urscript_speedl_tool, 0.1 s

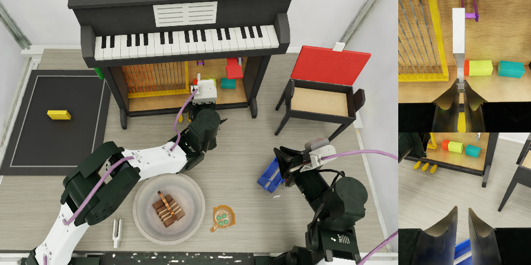R 212 645 260, -40 11 91, 91 0 41, 16. L 10 704 470, -9 4 100, 100 -1 9, 8. Camera 826, 1 90 43, 100 -2 0

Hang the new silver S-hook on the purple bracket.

speedl(in_tool([0.000, 0.000, 0.000, 0.00, 0.00, 0.00]), a=5) # right
rq_move(209) # right
speedl(in_tool([-0.001, -0.002, 0.019, 0.00, 0.00, 0.00]), a=5) # left
rq_move(255) # left
